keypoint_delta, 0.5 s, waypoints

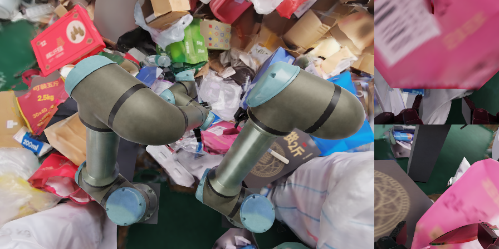R 277 997 277, -35 66 -66, -93 -32 17, 88. L 58 1001 244, 22 73 -65, 9 -68 -73, 52. Camera 1253, 0 96 29, 100 0 0

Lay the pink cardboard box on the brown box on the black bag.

R484524476500500500500500500 L508530474500497497500503503
